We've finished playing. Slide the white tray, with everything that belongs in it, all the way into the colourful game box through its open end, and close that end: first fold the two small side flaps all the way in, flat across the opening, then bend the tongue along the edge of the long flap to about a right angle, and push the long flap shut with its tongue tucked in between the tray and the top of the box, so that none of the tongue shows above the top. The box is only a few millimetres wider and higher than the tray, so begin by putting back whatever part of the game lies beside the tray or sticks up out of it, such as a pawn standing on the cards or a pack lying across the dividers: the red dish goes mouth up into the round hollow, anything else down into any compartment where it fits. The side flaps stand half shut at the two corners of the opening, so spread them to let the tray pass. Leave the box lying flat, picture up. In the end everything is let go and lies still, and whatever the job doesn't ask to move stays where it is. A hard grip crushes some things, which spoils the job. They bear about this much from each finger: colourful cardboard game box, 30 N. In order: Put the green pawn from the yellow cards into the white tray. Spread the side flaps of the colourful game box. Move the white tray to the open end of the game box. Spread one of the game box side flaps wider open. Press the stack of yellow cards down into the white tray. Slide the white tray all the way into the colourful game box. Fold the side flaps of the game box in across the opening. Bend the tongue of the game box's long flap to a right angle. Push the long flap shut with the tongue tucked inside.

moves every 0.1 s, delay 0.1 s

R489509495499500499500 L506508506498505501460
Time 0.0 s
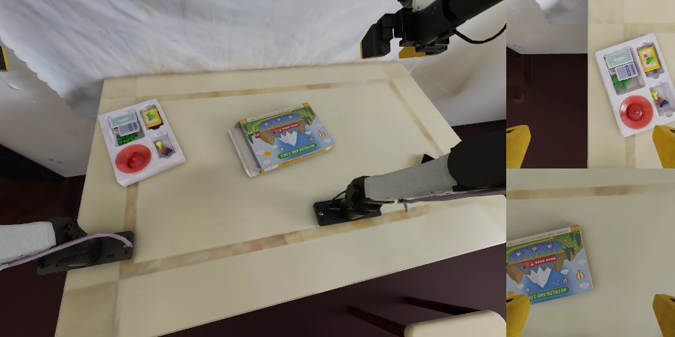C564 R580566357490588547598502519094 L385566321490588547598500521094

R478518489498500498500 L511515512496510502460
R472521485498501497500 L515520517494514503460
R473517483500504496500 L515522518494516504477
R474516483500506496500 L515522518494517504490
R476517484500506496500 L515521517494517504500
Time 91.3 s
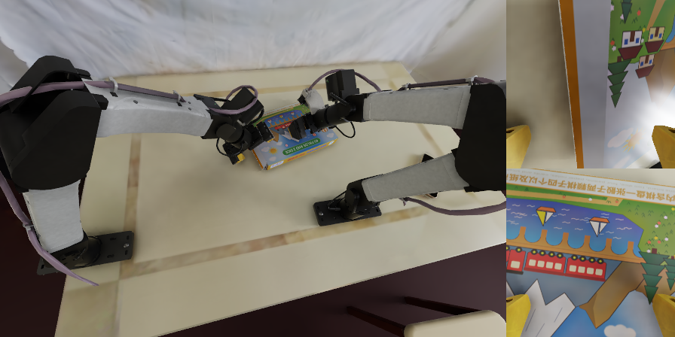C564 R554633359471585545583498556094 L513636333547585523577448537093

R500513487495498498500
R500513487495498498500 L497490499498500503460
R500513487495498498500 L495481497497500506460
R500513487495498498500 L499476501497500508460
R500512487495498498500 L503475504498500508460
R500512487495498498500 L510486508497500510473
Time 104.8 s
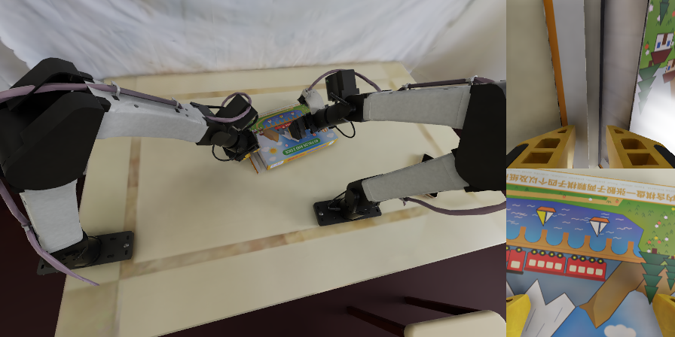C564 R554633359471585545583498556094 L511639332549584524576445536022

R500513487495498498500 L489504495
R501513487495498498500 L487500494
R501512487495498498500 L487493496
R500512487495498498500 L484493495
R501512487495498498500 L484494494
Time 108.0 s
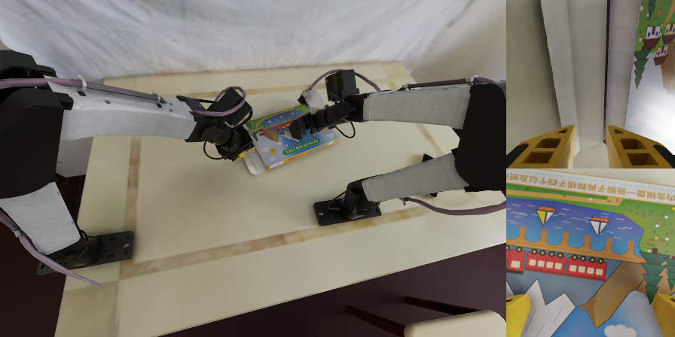C564 R554633359471585545583499556094 L506634329547585523577448536033

R501512488495498498500 L500500500500500500540
R501512488495499498500 L500500500500500500533
R501512488495499498500 L500500500500500500520
R501512488495498498500 L500500500500500500505
R501512488495498498500
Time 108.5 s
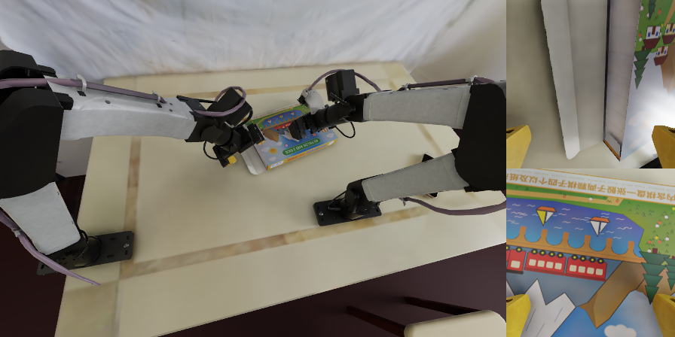C564 R554633359471585545583499556094 L506634329547585523577448537093

R501512488495499498500
R501512488495499498500
R501512488495499498500
R501512488495498498500
R501512488495498498500
R501512488495499498500
R501512488495499498500 L503504502
R501512488495498498500 L507509504
R501512488495499498500 L509512505500500499500
R501512488495499498500 L510513506
R501512488495499498500 L511507505
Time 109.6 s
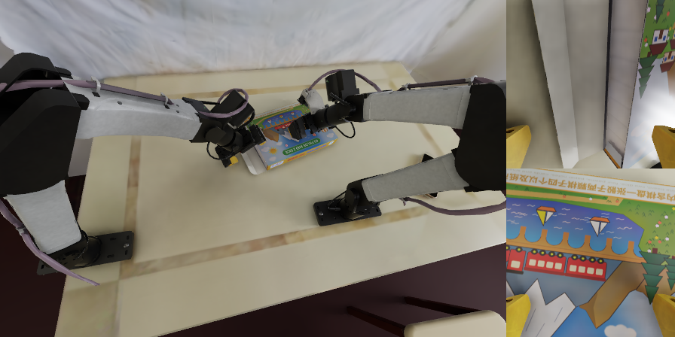C564 R554633359471585545583499556094 L507637330547585523577448537093

R501512488495499498500 L512503505
R501512488495499498500 L511503503
R501512488495498498500 L511503502
R501512488495498498500 L508499501
R501512488495499498500 L505495500
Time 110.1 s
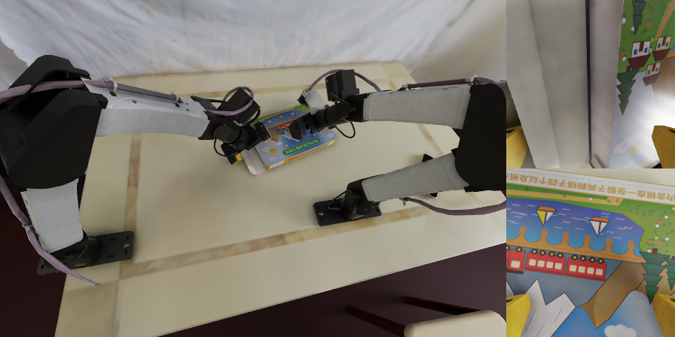C564 R554633359471585545583499556094 L511637333548585523576447537093

R501512488495499498500 L505491499
R501512488495499498500 L506488499
R501512488495499498500 L508487500
R501512488495498498500 L509486501
R501512488495498498500 L510486501
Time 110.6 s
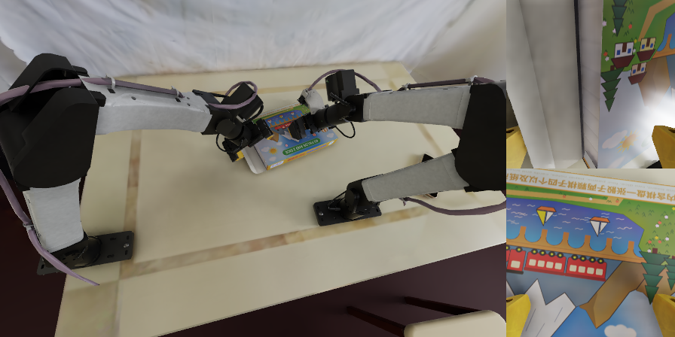C564 R554633359471585545583499556094 L512634334547585522577448538093

R501512488495499498500 L510488500
R501512488495499498500 L510490499
R501512488495499498500 L510492498
R501512488495499498500 L508495497
R501512488495499498500 L506498496
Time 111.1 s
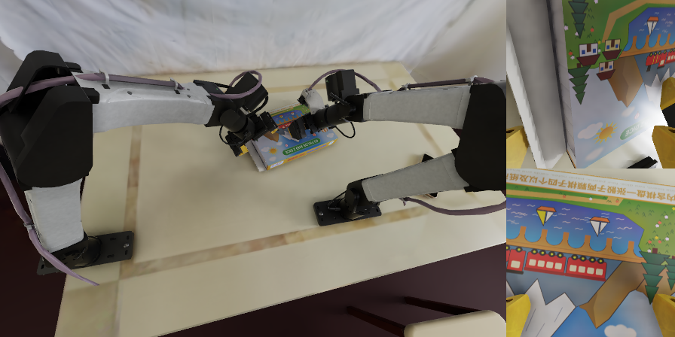C564 R554633359471585545583499556094 L515629336548585523576447538093

R501512488495499498500 L495497491503500496500
R501512488495499498500 L484493486505500492500
R501512488495498498500 L477488481506501487500
R501512488495499498500 L479475483508501483500
R501512488495499498500 L485467488509501480500
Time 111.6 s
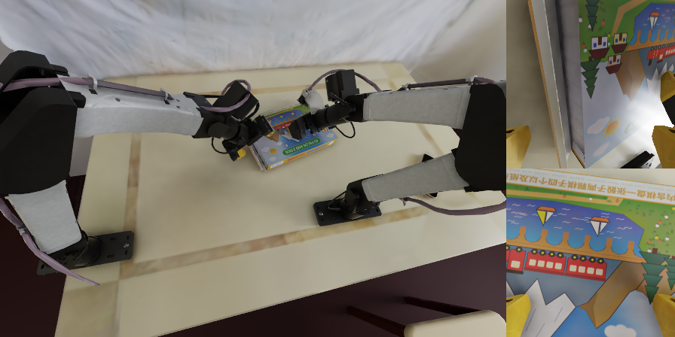C564 R554633359471585545583499556094 L513628334556578528570437534093

R501512488495499498500 L486471488509501481500
R501512488495498498500 L486476487508501481500
R501512488495499498500 L486479486507501482500
R501512488495498498500 L486479486506501481500
R501512488495499498500 L487478486507501481500
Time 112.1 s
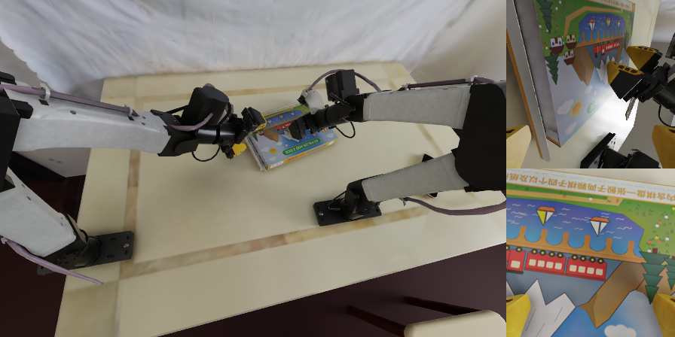C564 R554633359471585545583499556094 L510617333576552539547414522093

R501512488495499498500 L494488490503501488500
R501512488495499498500 L501499494500501495500
R501512488495498498500 L507503497
R501512488495499498500 L509507499
R500512488495498498500 L510508500
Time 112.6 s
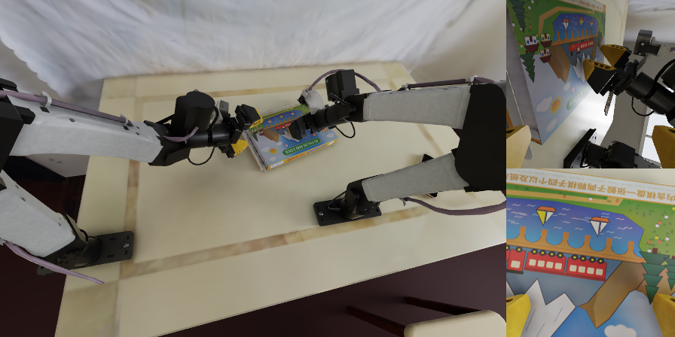C564 R554633359471585545583499556094 L509614333582539542535408518093

R501512488495499498500 L509500500
R501512488495499498500 L509496500
R501512488495499498500 L510497500
R501512488495499498500 L512499500
R501512488495499498500 L512501500
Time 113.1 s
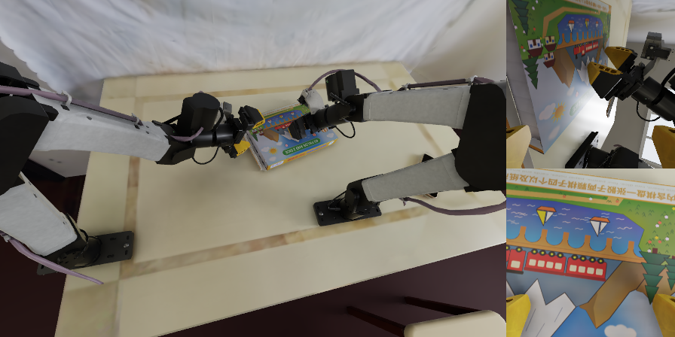C564 R554633359471585545583499556094 L511616334582540541535408519093

R501512488495499498500 L510499499
R501512488495498498500 L507498498
R501512488495498498500 L505496497
R501512488495499498500 L505496496
R501512488495499498500 L505496496
R501512488495498498500 L505496497
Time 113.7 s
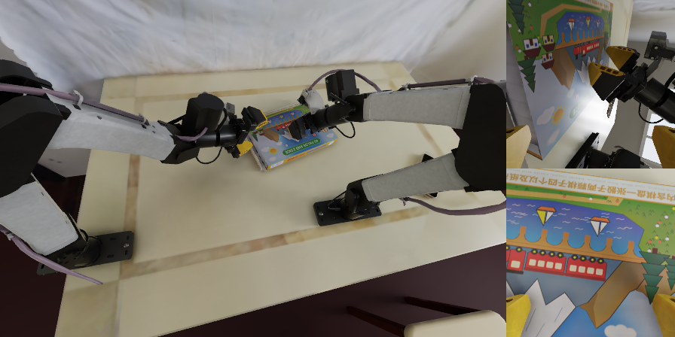C564 R554633359471585545583499556094 L513617335582540541535408519093

R501512488495499498500 L503497498
R501512488495499498500 L501498500
R501512488495498498500
R501512488495499498500
R501512488495499498500
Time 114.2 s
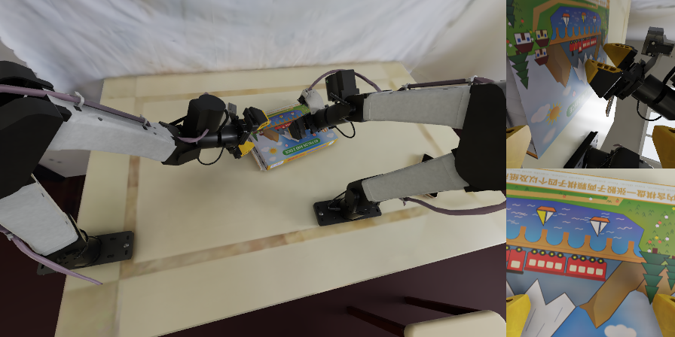C564 R554633359471585545583499556094 L514617334583539541535408518093

R501512488495499498500
R501512488495499498500
R501512488495498498500
R501512488495499498500 L504500501500501501500
R501512488495499498500 L508501502499501502500
R501512488495499498500 L510502503499501503500
R501512488495499498500 L510506502499501504500
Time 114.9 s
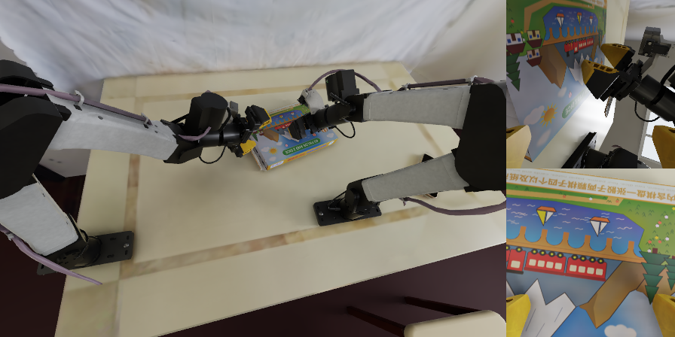C564 R554633359471585545583499556094 L516615335583539540535408517093

R501512488495499498500 L507510502499500503500
R501512488495498498500 L505512502499500503500
R501512488495498498500 L502511502499500503500
R501512488495499498500 L501510502
R501512488495499498500 L501511501
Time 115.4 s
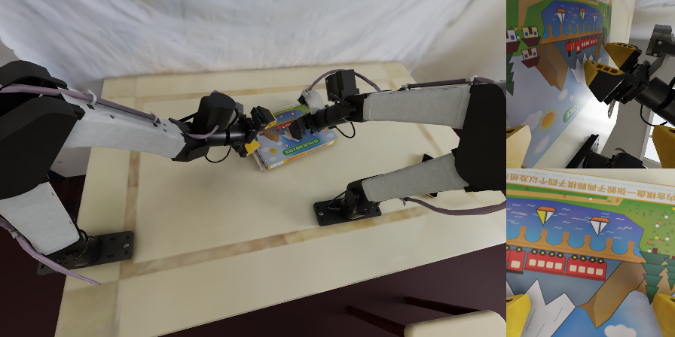C564 R554633359471585545583499556094 L519617335582541540537409519093

R501512488495499498500 L501512500499500503500
R501512488495499498500 L500511500
R501512488495498498500 L500507500
R501512488495498498500 L499505500
R501512488495499498500 L499505500
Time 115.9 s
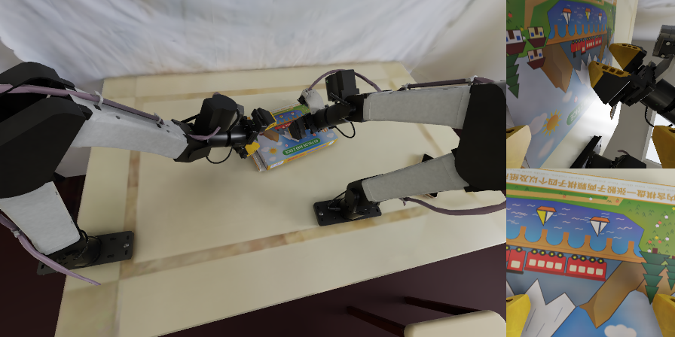C564 R554633359471585545583499556094 L519619336581542540538409519093

R501512488495499498500 L499506500
R501512488495498498500 L499505500
R501512488495498498500 L499505500
R501512488495499498500 L500503500
R501512488495499498500
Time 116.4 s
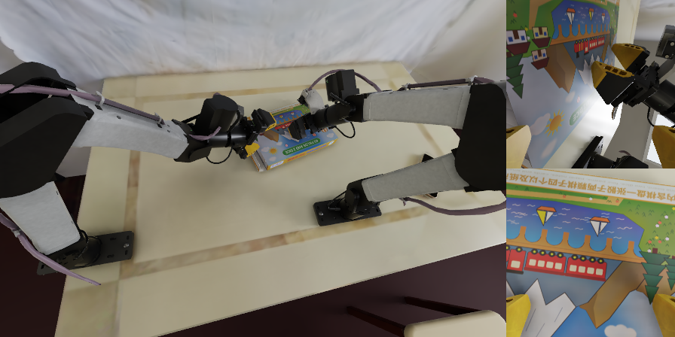C564 R554633359471585545583499556094 L519620335581543539539410520093

R501512488495499498500
R501512488495499498500
R501512488495499498500
R501512488495498498500
R501512488495498498500 L502501501
R501512488495499498500 L504502502
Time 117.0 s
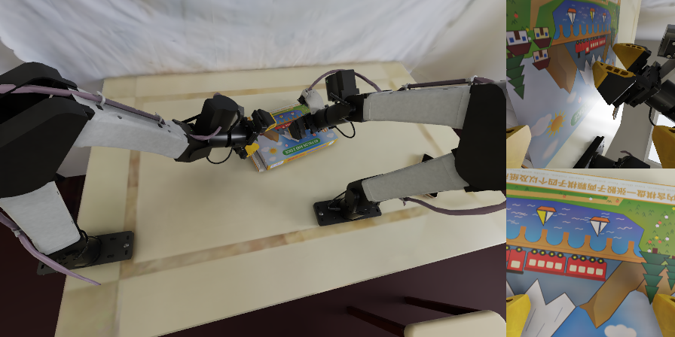C564 R554633359471585545583499556094 L519621336581544539539410519093

R501512488495499498500 L506502503
R501512488495499498500 L507502503
R501512488495498498500 L506505502
R501512488495499498500 L504509501
R501512488495499498500 L502508500
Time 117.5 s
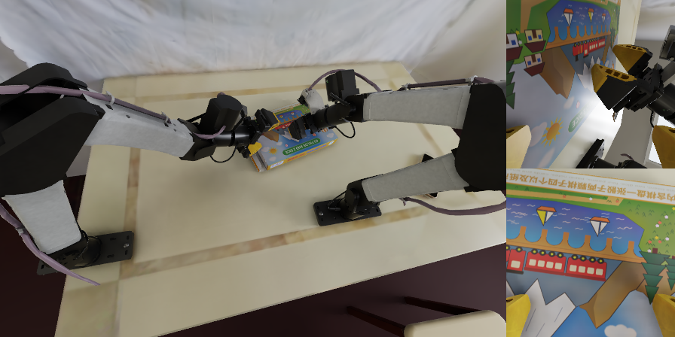C564 R554633359471585545583499556094 L521621337581544539539410519093

R501512488495499498500 L500507499
R501512488495499498500 L500502498
R501512488495498498500 L500495499
R501512488495498498500 L501489499
R501512488495499498500 L501482499
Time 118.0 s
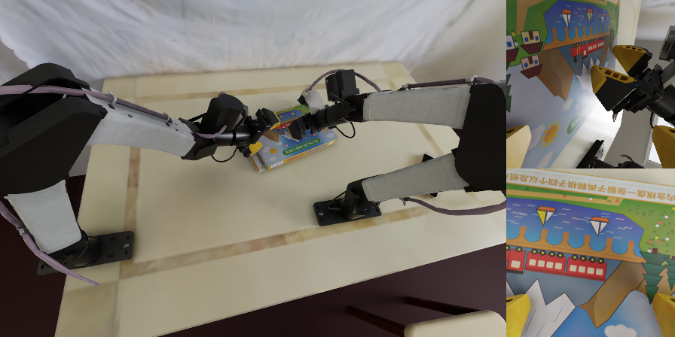C564 R554633359471585545583499556094 L522621337581544539539410519093

R501512488495499498500 L493478495498500504500
R501512488495499498500 L485475491497500508500
R501512488495499498500 L481476490497501510500
R501512488495499498500 L481476493498501510500
R501512488495499498500 L481482494498500511500
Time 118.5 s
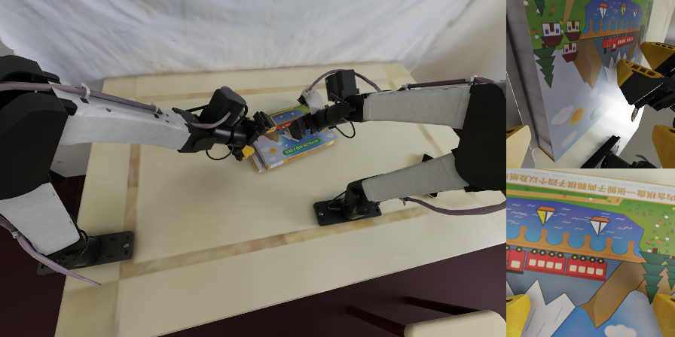C564 R554633359471585545583499556094 L516623333572562532555422529093

R501512488495498498500 L480489495498500512500
R501512488495498498500 L483498498498500512500
R501512488495499498500 L487503500498500512500
R501512488495499498500 L491509502498500512500
R501512488495498498500 L492517503497499512500
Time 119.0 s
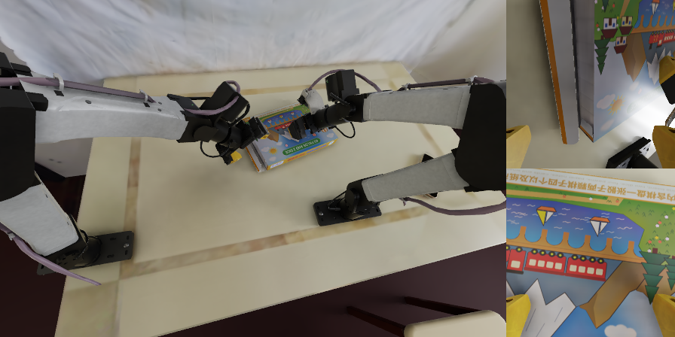C564 R554633359471585545583499556094 L509626329556579525571439535093

R501512488495499498500 L493522502497499511500
R501512488495499498500 L500517504499499506500
R501512488495499498500 L507509506
R501512488495499498500 L511504506
R501512488495498498500 L508502504
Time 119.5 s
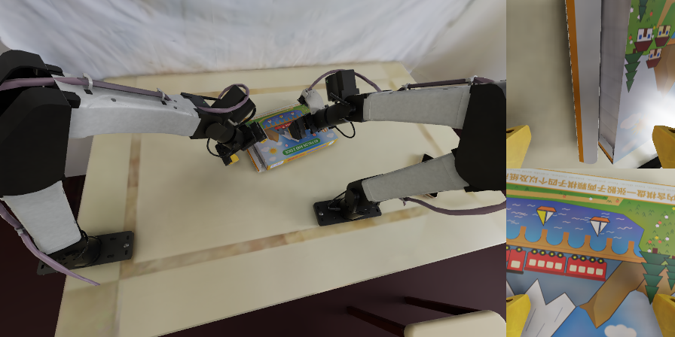C564 R554633359471585545583499556094 L508633330547586522577448537093

R501512488495498498500 L507502504
R501512488495499498500 L507502504
R501512488495499498500 L508503504
R501512488495499498500 L508504504
R501512488495499498500 L508504504
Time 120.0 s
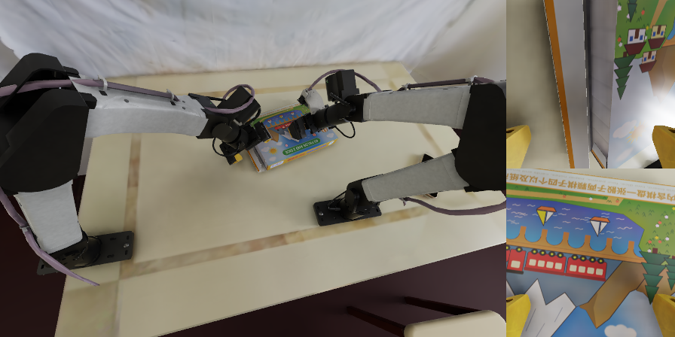C564 R554633359471585545583499556094 L511634331547586522577448537093

R501512488495499498500 L506502503
R501512488495499498500 L503501502
R501512488495499498500
R501512488495499498500
R501512488495499498500
R501512488495499498500
R501512488495499498500
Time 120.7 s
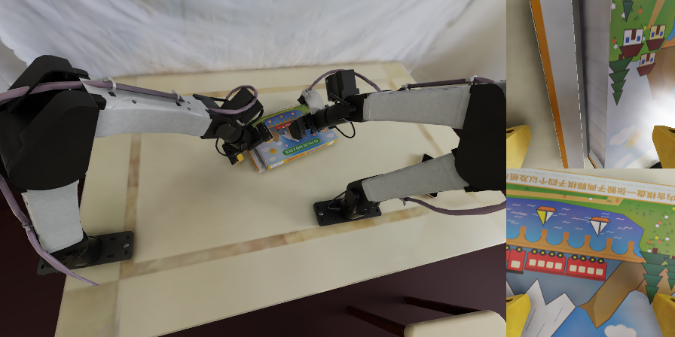C564 R554633359471585545583499556094 L512636332547585522577448536093

R501512488495499498500
R501512488495498498500
R501512488495499498500
R501512488495499498500
R501512488495499498500
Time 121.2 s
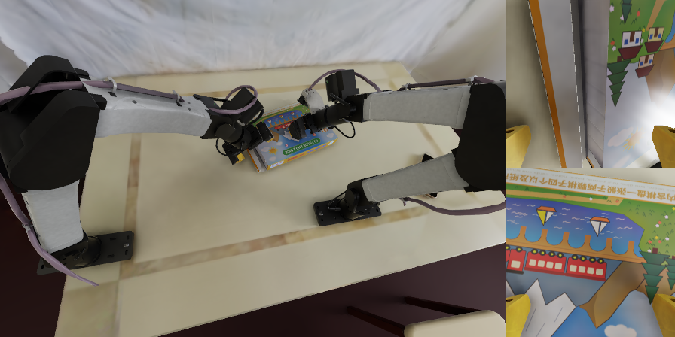C564 R554633359471585545583499556094 L512636333547585523577448537093

R501512488495499498500
R501512488495499498500
R501512488495498498500 L504501502
R501512488495499498500 L508501504
R501512488495499498500 L511502505
R501512488495499498500 L511502504
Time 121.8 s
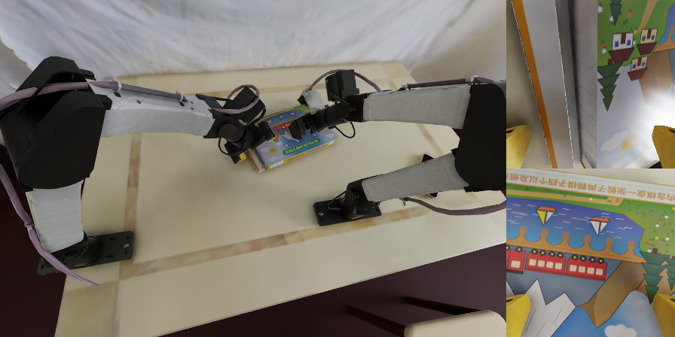C564 R554633359471585545583499556094 L515636334548585523576447537093

R501512488495499498500 L507499503
R501512488495499498500 L504496502
R501512488495498498500 L503493502
R501512488495498498500 L505492502
R501512488495499498500 L506494502
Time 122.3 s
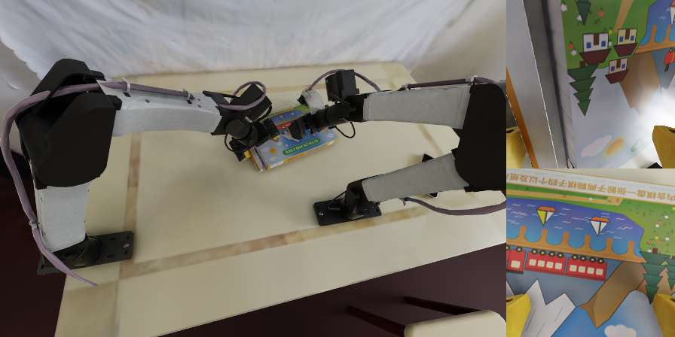C564 R554633359471585545583499556094 L518635335547585523576447537093

R501512488495499498500 L506495502
R501512488495498498500 L505497502
R501512488495499498500 L505497503
R501512488495499498500 L504498502
R501512488495499498500
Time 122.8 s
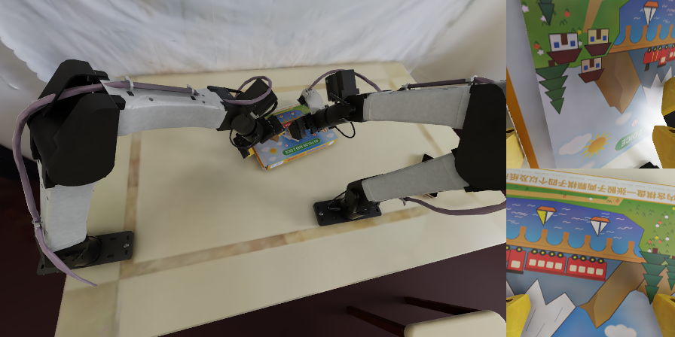C564 R554633359471585545583499556094 L521632337548585523576447537093

R501512488495499498500
R501512488495499498500 L498501499
R501512488495499498500 L498502499
R501512488495499498500
R501512488495499498500
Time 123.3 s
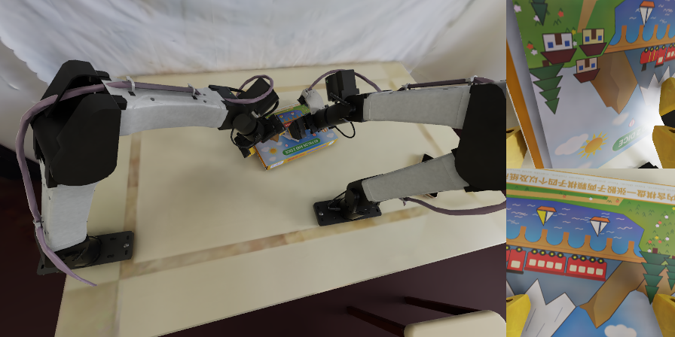C564 R554633359471585545583499556094 L521632337547585523576447537093

R501512488495498498500
R501512488495499498500
R501512488495499498500
R501512488495498498500
R501512488495498498500
R501512488495499498500
R501512488495499498500
R501512488495499498500 L503499501
R501512488495499498500 L506498503
R501512488495499498500 L509497504
R501512488495499498500 L510496504
R501512488495499498500 L511495504
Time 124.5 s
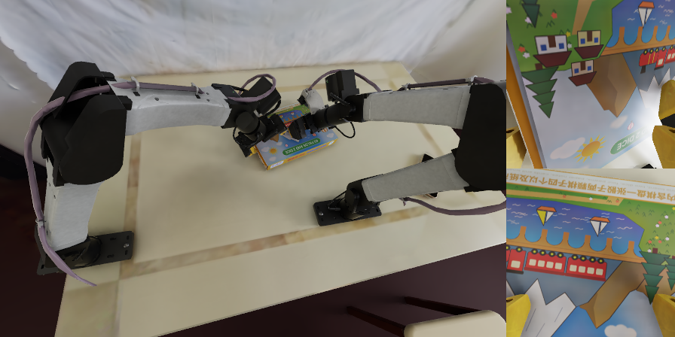C564 R554633359471585545583499556094 L523632338546586522577449537093

R501512488495499498500 L511494504
R501512488495499498500 L509495503
R501512488495499498500 L508495503
R501512488495499498500 L508494503
R501512488495499498500 L508494502
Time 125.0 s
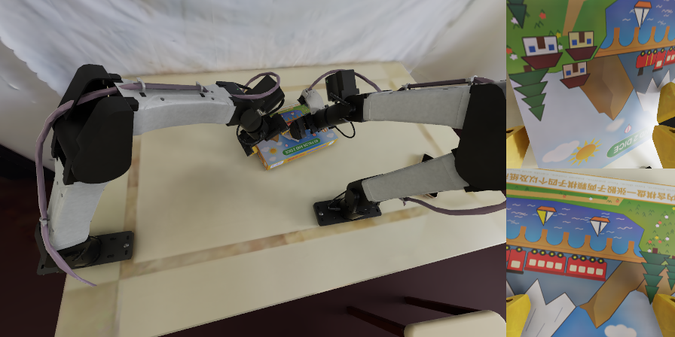C564 R554633359471585545583499556094 L523632338545587521578451538093

R501512488495499498500 L495491496
R501512488495498498500 L482488490
R501512488495498498500 L480488489
R503500486495498498500 L470479484
R506487485495498498500 L466469484
R506486487497498498500 L472471487
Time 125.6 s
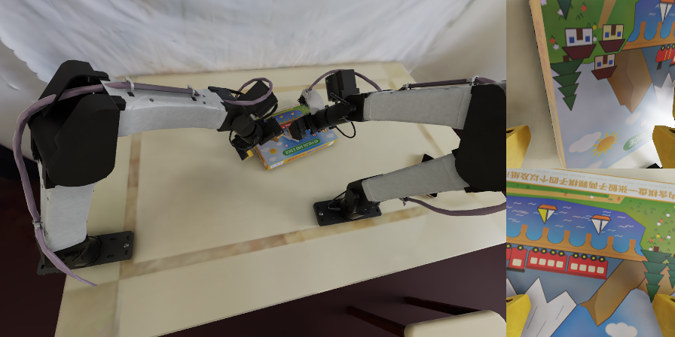C564 R554633356471586541582500557094 L518632334545587522578450538094

R505473497 L471466489501501498500
R504460503504500502500 L466466487
R503456509506500503500 L471474488
R499454519511500505500 L482480493501502498500
R497456522512500505500 L489490494501503498500
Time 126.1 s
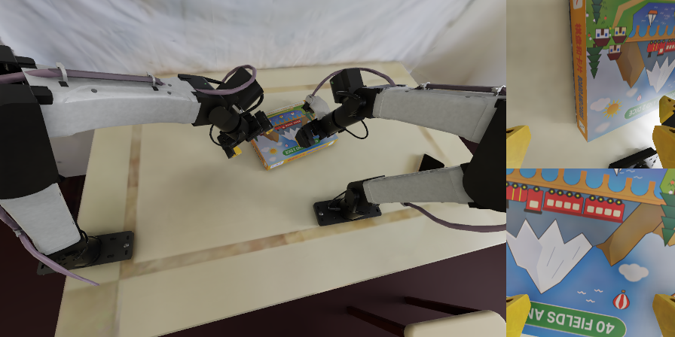C564 R558630347475592529581503559094 L510622331545586523577449538094

R497460519511500505500 L489497493
R497462519511500505500 L490495495
R497462518511500504500 L491492496
R497462518512500504500 L493492497
R496463518512500504500 L496494498
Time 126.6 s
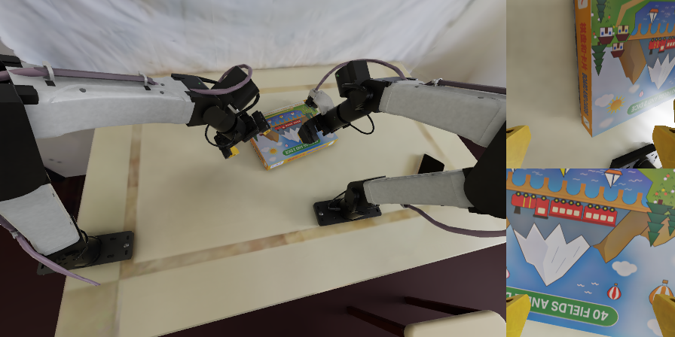C564 R559626348475592530580503560094 L507621330546586523577449537094

R496466518511501504500 L499498499
R497469518511501504500
R497470518511501504500 L499502500
R497471517511501504500 L499502500
R497471517511501504500
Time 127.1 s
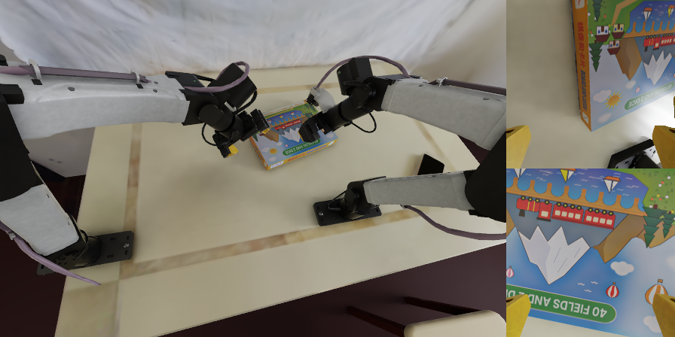C564 R559624348474592531580502560094 L507620329547585522577448536094

R497476514509501504500
R497486509505500503500
R498494504
R499498502
R500499502
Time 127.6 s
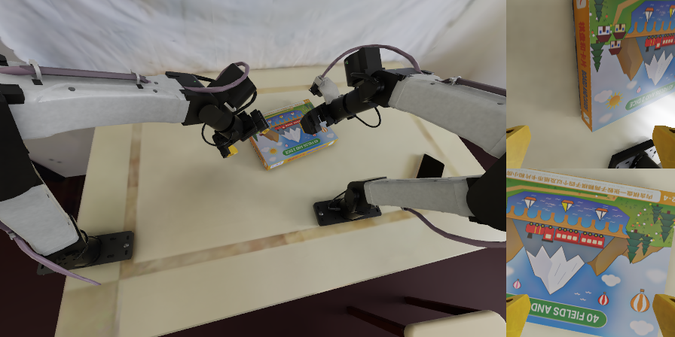C564 R558617352471588538580500560094 L507620329547585522577448536094

hold
hold
hold
hold
hold
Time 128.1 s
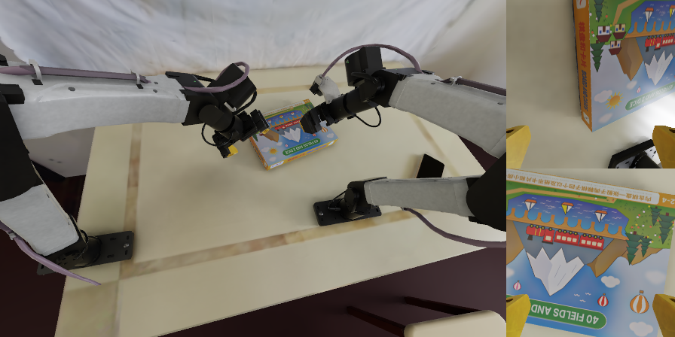C564 R558617352471587539580500560094 L507620329547585522577448536094

hold
hold
hold
hold
hold
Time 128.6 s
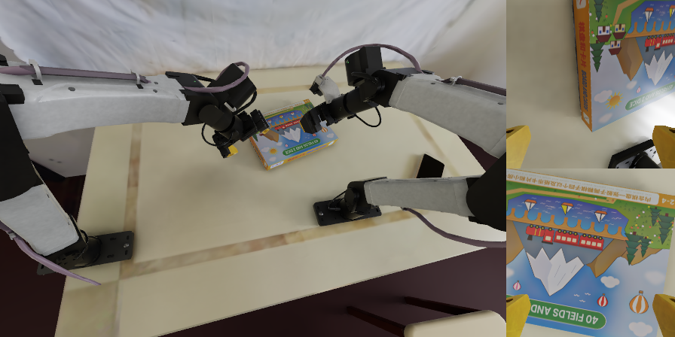C564 R558617352471587539580500560094 L507620329547585522577448536094

hold
hold
hold
hold
hold
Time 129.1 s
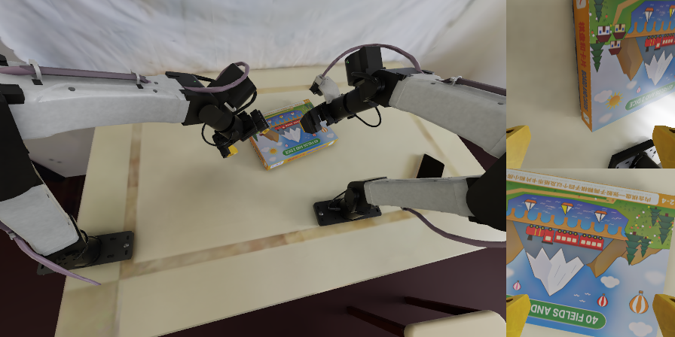C564 R558617352471587539580500560094 L507620329547585522577448536094

done
